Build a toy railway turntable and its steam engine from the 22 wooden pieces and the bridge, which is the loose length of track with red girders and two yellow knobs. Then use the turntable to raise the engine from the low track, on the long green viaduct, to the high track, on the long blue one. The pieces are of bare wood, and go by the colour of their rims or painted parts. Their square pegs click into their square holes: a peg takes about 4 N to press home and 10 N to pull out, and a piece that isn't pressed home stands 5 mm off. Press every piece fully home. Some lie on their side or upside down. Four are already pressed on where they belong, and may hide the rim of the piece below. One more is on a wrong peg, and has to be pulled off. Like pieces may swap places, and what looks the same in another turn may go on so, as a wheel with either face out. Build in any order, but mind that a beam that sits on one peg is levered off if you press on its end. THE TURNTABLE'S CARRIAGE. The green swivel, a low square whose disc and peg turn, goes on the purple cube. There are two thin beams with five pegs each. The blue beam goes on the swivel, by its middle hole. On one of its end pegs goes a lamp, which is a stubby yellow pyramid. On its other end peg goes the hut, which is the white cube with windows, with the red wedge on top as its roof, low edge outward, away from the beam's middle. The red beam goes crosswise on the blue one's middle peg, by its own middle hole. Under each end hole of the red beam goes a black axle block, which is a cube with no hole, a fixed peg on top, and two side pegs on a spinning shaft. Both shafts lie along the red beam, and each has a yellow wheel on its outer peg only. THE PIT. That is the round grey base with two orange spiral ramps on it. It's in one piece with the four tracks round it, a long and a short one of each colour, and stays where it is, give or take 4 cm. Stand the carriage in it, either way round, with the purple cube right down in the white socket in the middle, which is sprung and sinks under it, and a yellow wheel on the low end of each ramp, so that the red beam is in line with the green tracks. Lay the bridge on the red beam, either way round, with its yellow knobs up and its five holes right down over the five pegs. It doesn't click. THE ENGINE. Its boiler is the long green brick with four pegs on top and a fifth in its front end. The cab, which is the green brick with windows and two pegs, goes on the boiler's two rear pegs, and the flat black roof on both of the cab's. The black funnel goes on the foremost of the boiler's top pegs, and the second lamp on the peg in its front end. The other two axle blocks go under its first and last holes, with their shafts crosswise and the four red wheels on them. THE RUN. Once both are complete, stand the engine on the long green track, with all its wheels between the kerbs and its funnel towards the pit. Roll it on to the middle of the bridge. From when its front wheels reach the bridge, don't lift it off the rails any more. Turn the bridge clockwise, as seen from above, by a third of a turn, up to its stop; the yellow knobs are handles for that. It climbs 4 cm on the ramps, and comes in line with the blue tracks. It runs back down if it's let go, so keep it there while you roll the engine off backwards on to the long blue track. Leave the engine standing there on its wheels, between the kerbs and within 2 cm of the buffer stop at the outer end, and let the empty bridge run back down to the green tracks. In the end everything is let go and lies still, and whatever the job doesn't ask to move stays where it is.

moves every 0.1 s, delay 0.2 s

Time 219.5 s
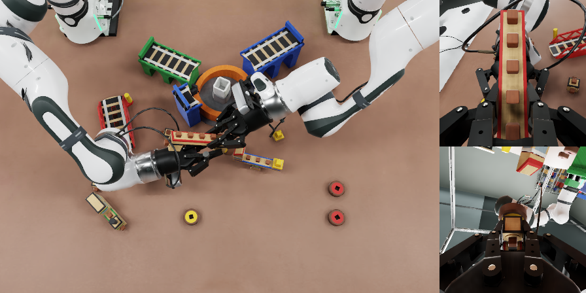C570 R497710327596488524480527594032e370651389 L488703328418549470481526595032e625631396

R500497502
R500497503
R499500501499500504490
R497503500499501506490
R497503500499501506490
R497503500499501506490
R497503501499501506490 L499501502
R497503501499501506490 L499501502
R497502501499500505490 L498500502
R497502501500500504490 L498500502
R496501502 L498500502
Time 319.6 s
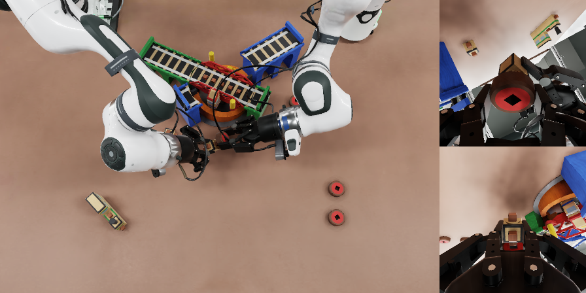C570 R489725332551580531466485593031e390630404 L496719334409540492488454412052e586614425

hold
R499501498
R499501498
R498501499
R499501499
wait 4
R500499500
R500499501
hold
R500498501
hold
hold
hold
R500499501
hold
hold
R500499501
hold
R500499501
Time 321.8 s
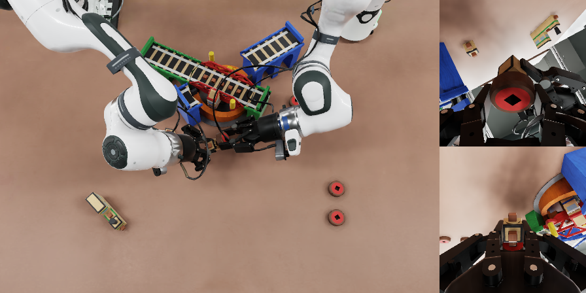C570 R490724332551580531467485593031e390630404 L496719334409540491488454412052e586614425

hold
R501500501
hold
hold
R501499500
hold
hold
hold
R501499500
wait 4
R503498501
R506496501500500498490
R506496501
R505497501
R505497500
R505497500
R505497500
R505497500
R505497500
R505497500
R506496501
R506496501
R507495502
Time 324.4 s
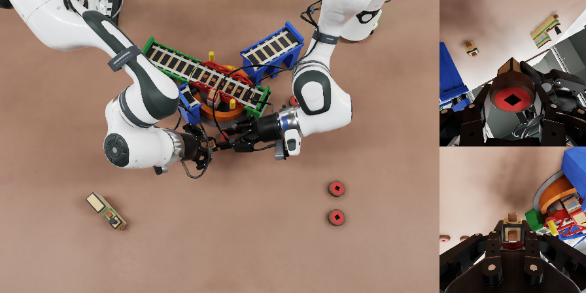C570 R491723333552580531467485593031e391629404 L496719334409540491488454412052e586614425

R508495502
R508495502
R508495503
R508495503
R507495503
R504497502
R501499501500500500490
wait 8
R500500500501500499490
hold
hold
R501500500
hold
hold
R501500500
hold
hold
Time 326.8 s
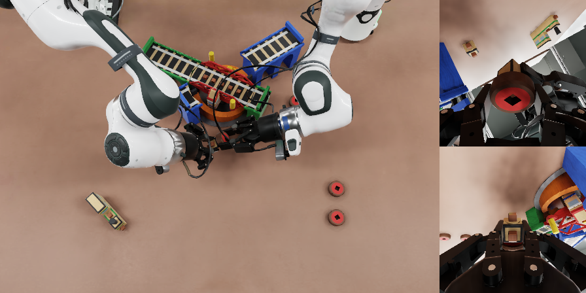C570 R492722333552579531467485593031e391629405 L496719334409540491488454412052e586614425

R501499500
R503498500
R505497500
R507495501
R507495501
R507495501
R507495501
R508495501
R504498500
R499501499500499501490
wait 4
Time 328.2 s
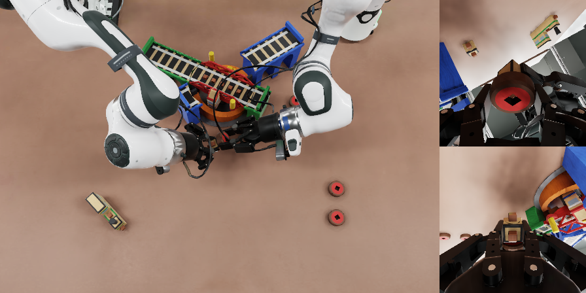C570 R492722333553579531467485593031e391630404 L496719334409540491488454412052e586614425

hold
hold
hold
hold
hold
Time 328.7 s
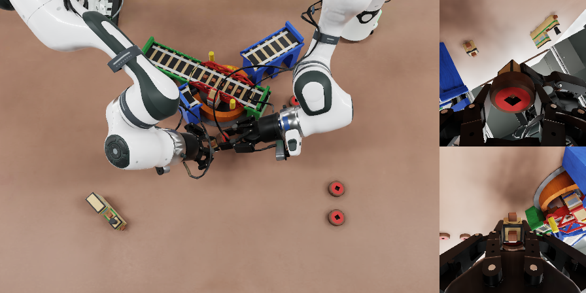C570 R492722333552579532467485593031e391630404 L496719334409540491488454412052e586614425

hold
hold
hold
hold
hold
R499502500499501501526
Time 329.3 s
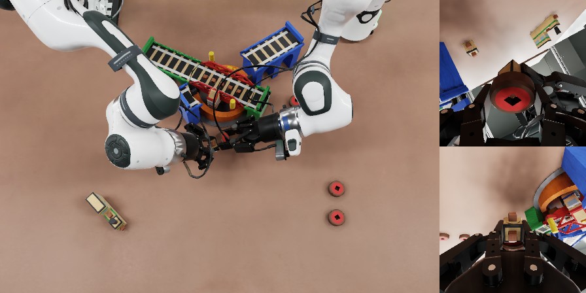C570 R492722333552579532466485593031e391630404 L496719334409540492488454412052e586614425

R499501500499500501526
R499501500499500501526
R497502499499501501517
R487497494 L500496498
R478490489 L501494497
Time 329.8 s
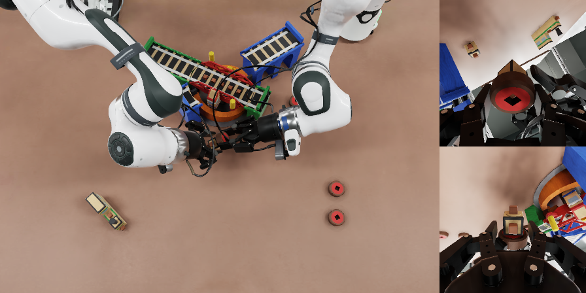C570 R495721334552579532466485593055e391630405 L496720335409540492488454412052e586615424

R469476485 L501494497
R463464484500502502500 L501494497
R449466494499507507500 L510497495502498498490
R436473505497512511500 L520499494505497494490
R425497526495516515500 L537502491510494488490
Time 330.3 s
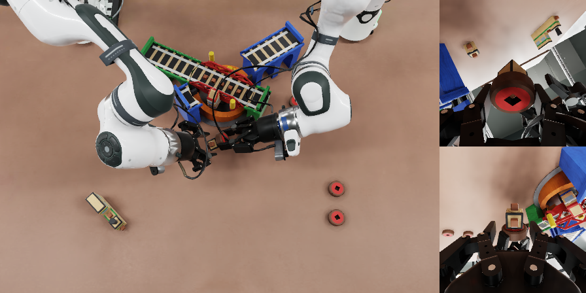C570 R489714329552580530468486594058e389626406 L496720334409540491488454412052e586615424

R418518545493519518500 L551501489515492483490
R416541559492521519500 L564498486518488478490
R415554567492522519500 L572495485519486475490
R422566567491522518500 L576495486519483474490
R429571563490522517500 L577496488519482474490
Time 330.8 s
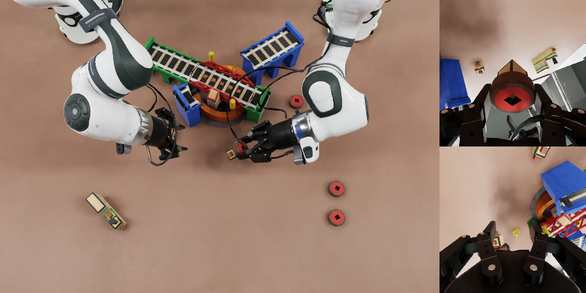C570 R468714336543589516491487599058e383610420 L512723327420559491489469406052e588613425

R446567550491518514500 L578499489517480474490
R460561538492515511500 L579502489516479473490
R475547521494510507500 L579504488514479474490
R485537508496507505500 L579505487512479475490e502499500
R490527499497504503500 L580508484510480476490e500504494
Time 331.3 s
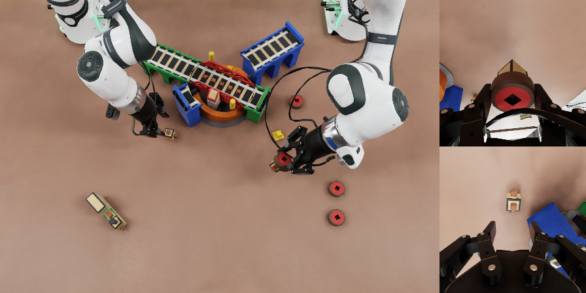C570 R451739355529596498517497599058e382602432 L543722318448585490505492400052e592609427

R493523495498502502500 L581511481509481477490
R493517495 L582520478507486484490
R493512495 L583528476505492490490
R494508495 L569539480504496494490
R494505495 L555546485503499496490
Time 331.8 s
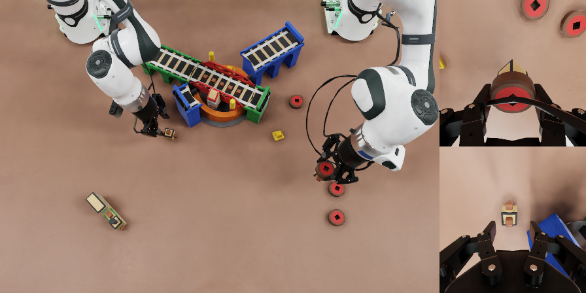C570 R449747357527596495521499598058e385604430 L576725310475596490529498404052e593610424

R495505496 L528544491502501498490
R496504497 L507540495
R498503499 L496530496
L493523496
L495513496
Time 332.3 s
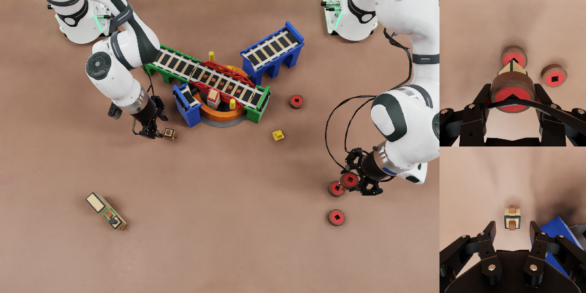C570 R448748356526596494521500598058e385605429 L592740307480598493531499405052e593617416

L497507496
L498503496
L498502497
L499503498
L499503499
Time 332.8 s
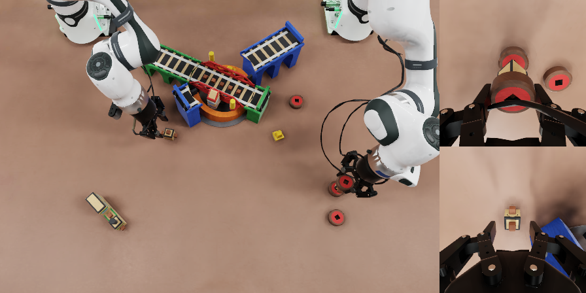C570 R448748356526596494521501598058e385605429 L590742307480598492530499405052e592619415

L499503500
L499502500
hold
hold
hold
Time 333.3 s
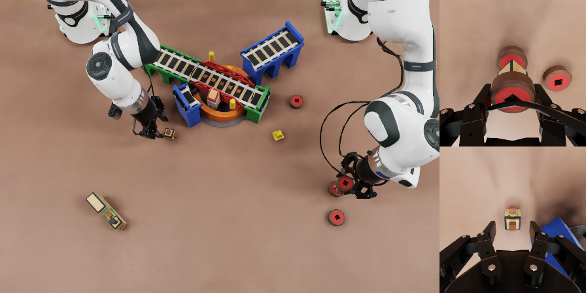C570 R448748356526596494521501598058e385605429 L590743306479597492530499404052e592620414

hold
L500499502
L500499502
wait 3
L501502501
L501505501501500500490
L501505500
L501505500
L500504499
L500503499
L499503498
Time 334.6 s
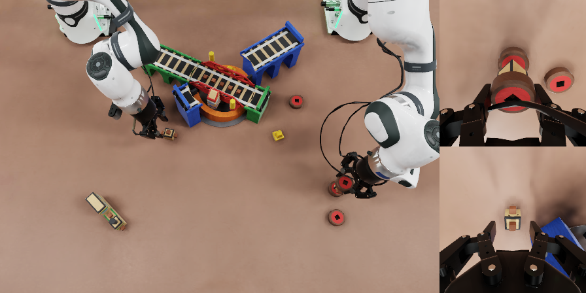C570 R448748356526596494521501598058e385605429 L590744307478597493530500405052e592620414

L499503498
L499503498
L500502498
hold
hold
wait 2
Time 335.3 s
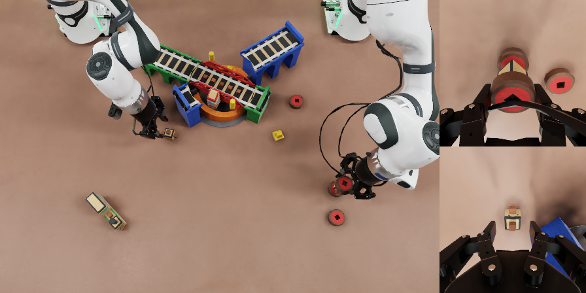C570 R448748356526596494521501598058e385605429 L590745306479597493529500404052e591621413

hold
hold
L499500501
hold
hold
L500500501
L500501501
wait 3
L501502501
L501502501
L501502501
L501502501
L501502500
hold
hold
L501501500
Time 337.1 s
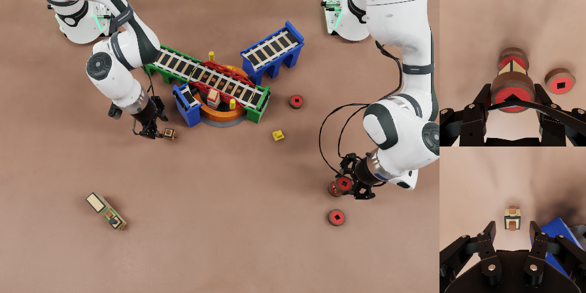C570 R448748356526596494521501598058e385605429 L590745306478597493529500404052e591621413

hold
hold
L500501500
hold
L500501500
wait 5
L500504500
L500508500
L500509500
L500508500
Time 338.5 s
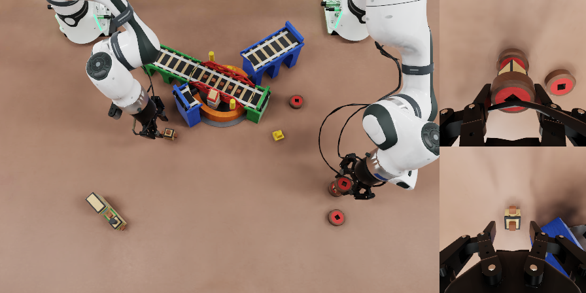C570 R448748356526596494521501598058e385605429 L590746306478597493529500404052e591621413

L500506500
L500506500
L500506500
L500506500
L500506500
L500505500
L501503500
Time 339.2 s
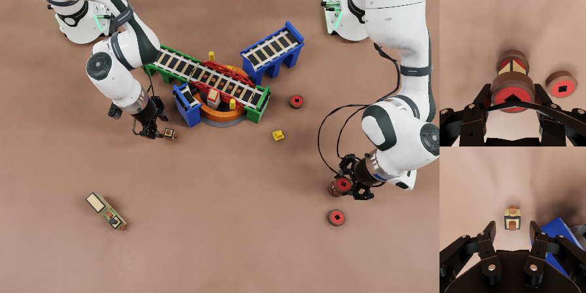C570 R448748356526596494521501598058e385605429 L590747306478597493529500404052e591622412

L501500500
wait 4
L501499500
L501498500
L501497500500503500490
L500496500500507500490
L500496500500514500490
L500496501501520500490
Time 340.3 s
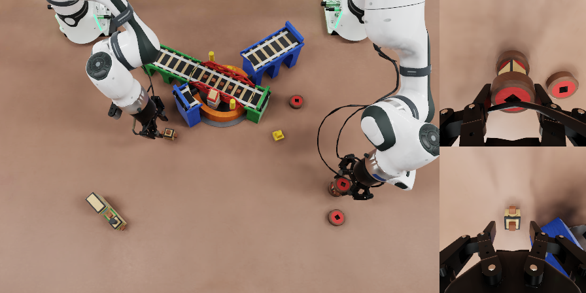C570 R448748356526596494521500598058e385605429 L590748306478597493528499404052e591622412

L501496501502527500490
L502496501502532499490
L502496501502536499490
L503496500502537498490
L504496499502538498490
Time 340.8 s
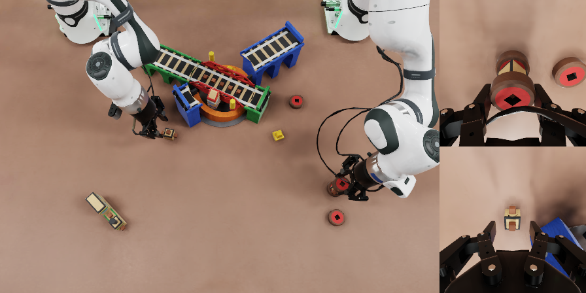C570 R448748356526596494521500598058e385605429 L589748307476597498500498400052e593623410

L505496499501538498490
L505497498501534497490
L506497497501531497490
L506497497501524497490
L507498497501519497490
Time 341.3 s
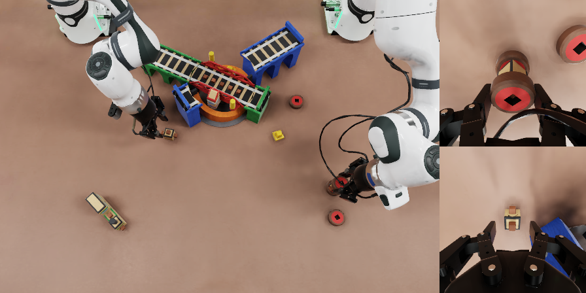C570 R448748356526596494521500598058e385605429 L589748308477597509456498410052e596625407

L508499497501512497490
L508499497501507497490
L508500497501504496490
L508500497500503496490
L508500496500503496490
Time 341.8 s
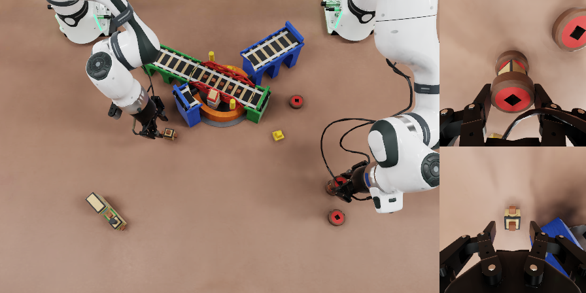C570 R448748356526596494521500598058e385605429 L588748308478597513441498420052e596627405

L508500496500503496490
L508500496500502496490
L507500496500502497490
L507500497
L506500498
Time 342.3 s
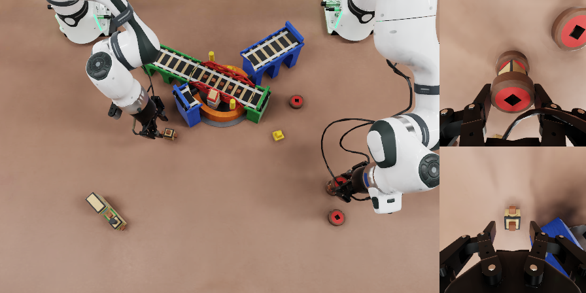C570 R448748356526596494521500598058e385605429 L589748308480597514439499421052e596627405

L505500499
L504500500
L502500501
hold
hold
